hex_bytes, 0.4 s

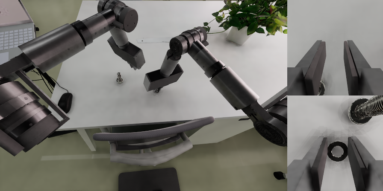R 92 539 373, -7 98 16, 92 0 40, 18. L -27 474 461, 22 95 21, 75 -2 -66, 15. Camera 560, 4 85 53, 100 -5 0

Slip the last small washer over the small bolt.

82680B6E2800800800D34800800800800800800CFA
